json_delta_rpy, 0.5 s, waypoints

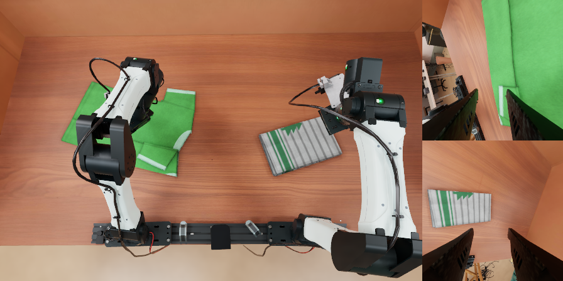R 299 -322 240, 34 -28 -90, 29 -88 38, 58. L 305 284 118, -34 50 -80, 72 -42 -56, 41. Camera 12 12 890, 32 1 -95, 0 -100 -1

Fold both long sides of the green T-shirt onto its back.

{"right": {"position": {"x": 0.2, "y": 0.0, "z": -0.3}}, "left": {"position": {"x": 2.1, "y": 0.0, "z": 9.8}, "rotation": {"roll": -0.7, "pitch": -1.6, "yaw": -0.5}, "grip": 0.46}}
